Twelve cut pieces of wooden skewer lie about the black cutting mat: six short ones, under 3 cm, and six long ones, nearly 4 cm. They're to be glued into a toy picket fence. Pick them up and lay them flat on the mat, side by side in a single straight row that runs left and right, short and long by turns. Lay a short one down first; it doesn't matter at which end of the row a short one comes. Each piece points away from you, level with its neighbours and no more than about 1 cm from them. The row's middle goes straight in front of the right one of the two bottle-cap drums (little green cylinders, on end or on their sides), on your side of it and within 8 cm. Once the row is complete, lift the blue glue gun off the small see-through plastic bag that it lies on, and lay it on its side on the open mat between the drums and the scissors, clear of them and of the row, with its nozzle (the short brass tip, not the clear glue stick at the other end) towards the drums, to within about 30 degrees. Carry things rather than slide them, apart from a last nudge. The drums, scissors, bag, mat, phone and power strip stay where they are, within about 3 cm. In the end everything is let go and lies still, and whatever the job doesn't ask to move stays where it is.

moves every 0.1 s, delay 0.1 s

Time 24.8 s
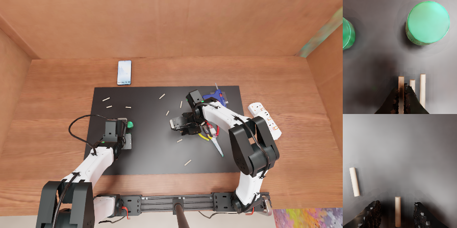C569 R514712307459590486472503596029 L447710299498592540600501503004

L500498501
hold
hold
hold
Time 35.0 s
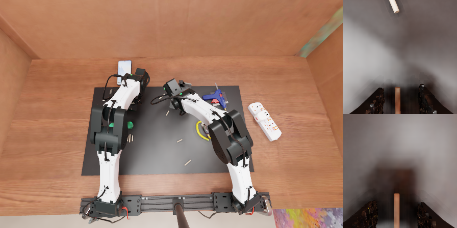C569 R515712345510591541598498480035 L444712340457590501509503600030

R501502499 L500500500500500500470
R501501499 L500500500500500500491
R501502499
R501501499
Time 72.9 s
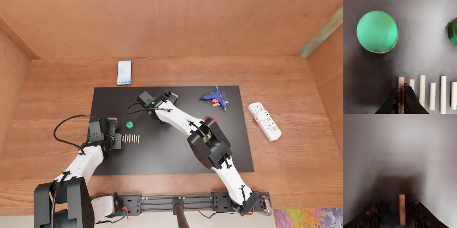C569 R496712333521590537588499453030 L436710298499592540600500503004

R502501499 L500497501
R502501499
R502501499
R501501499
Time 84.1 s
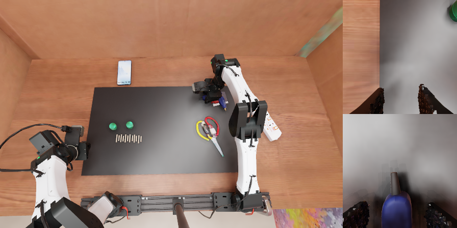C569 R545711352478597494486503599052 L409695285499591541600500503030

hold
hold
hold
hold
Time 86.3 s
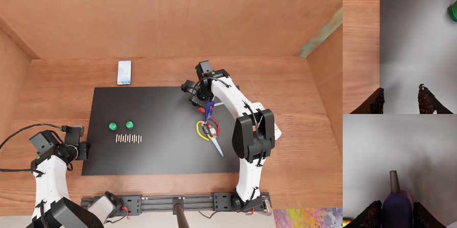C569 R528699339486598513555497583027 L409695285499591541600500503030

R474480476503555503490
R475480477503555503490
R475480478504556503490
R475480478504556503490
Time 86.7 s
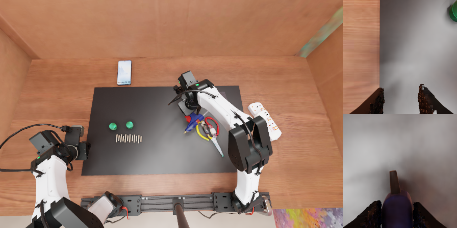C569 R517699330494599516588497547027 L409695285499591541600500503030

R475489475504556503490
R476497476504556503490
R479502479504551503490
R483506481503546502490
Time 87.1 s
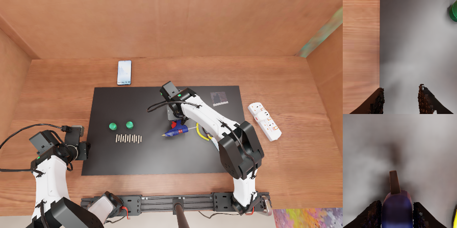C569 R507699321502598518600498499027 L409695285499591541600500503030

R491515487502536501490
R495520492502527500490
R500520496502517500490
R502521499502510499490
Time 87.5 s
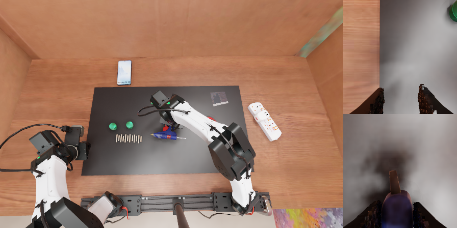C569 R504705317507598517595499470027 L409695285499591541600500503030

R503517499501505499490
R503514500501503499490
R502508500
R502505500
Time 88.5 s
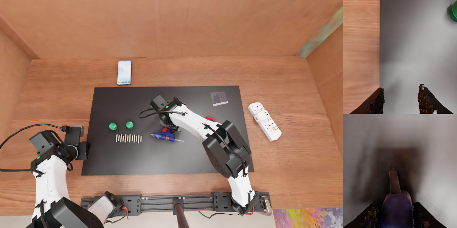C569 R504711316508598517594498465027 L409695285499591541600500503030

R502501500
R502501500
R502501500
R502501500
R502501500
R502501500
R502501500
R502501500500500499522
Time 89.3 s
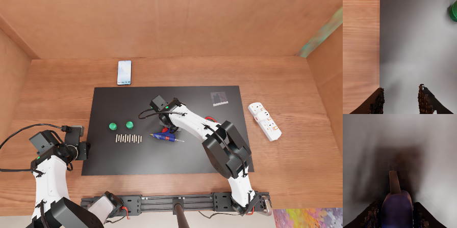C569 R504711316508598518594498465027 L409695285499591541600500503030

R502501500500500499522
R502501500500500499518
hold
hold
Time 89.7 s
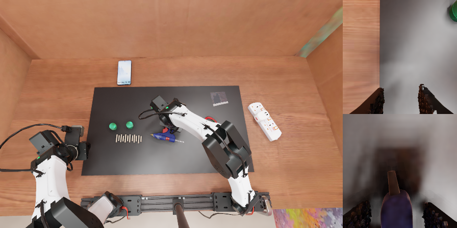C569 R504711316509598518594498465048 L409695285499591541600500503030

hold
R496475506505500504500
R492450510510500509500
R499439505509500508500
R507433499507500506500
R530448481502500501500
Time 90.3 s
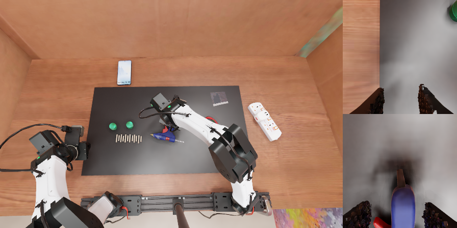C569 R505698316504597524594505465048 L409695285499591541600500503030

R546463469498499499500
R554473465497499497500
R550477469497498498500
R534480477498498499500
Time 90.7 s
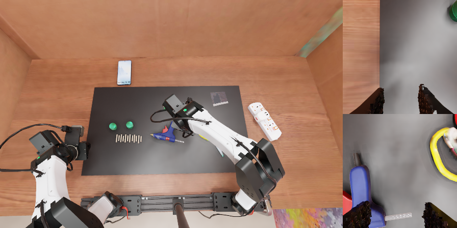C569 R520692306509598520593499463048 L409695285499591541600500503030

R523482483
R510486491
R505489495
R503491497
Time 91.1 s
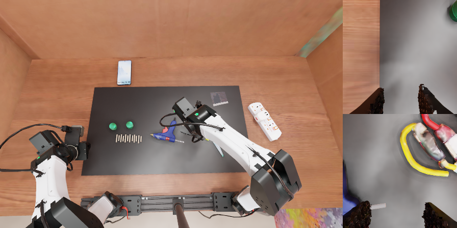C569 R526689303510598518593497464048 L409695285499591541600500503030

R502492497
R502491497
R502491498
R500492499
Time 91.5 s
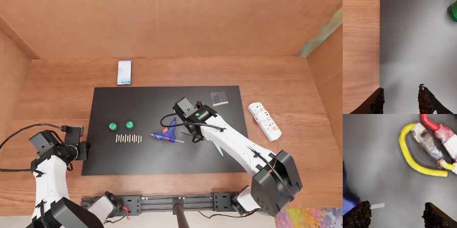C569 R526688303509598519593498464048 L409695285499591541600500503030

R499495498
R499498498
R498499499
hold
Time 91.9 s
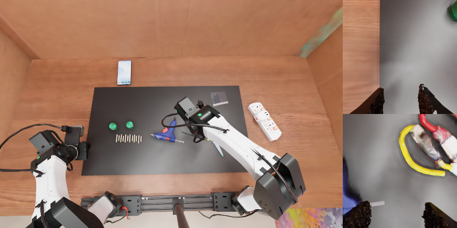C569 R526687302508598519594499465048 L409695285499591541600500503030

hold
hold
hold
hold
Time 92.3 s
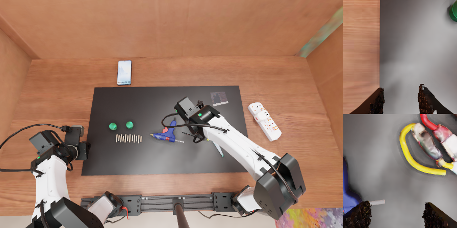C569 R526687302508598519594499465048 L409695285499591541600500503030

hold
hold
hold
hold
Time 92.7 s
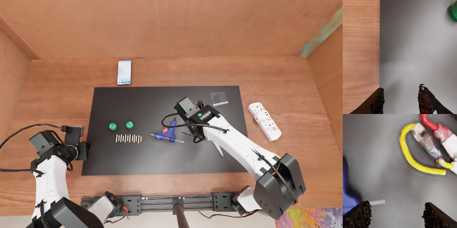C569 R526687302508598519594499465048 L409695285499591541600500503030

hold
hold
hold
hold
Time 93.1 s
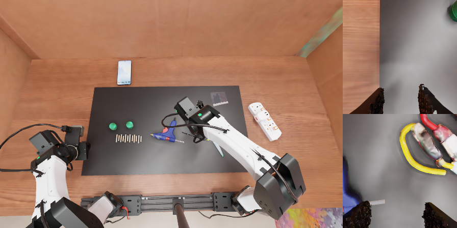C569 R526687302508598519594499465048 L409695285499591541600500503030

hold
hold
hold
hold
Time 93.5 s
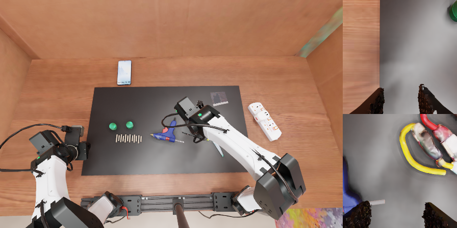C569 R526687302508598519594499465048 L409695285499591541600500503030

done
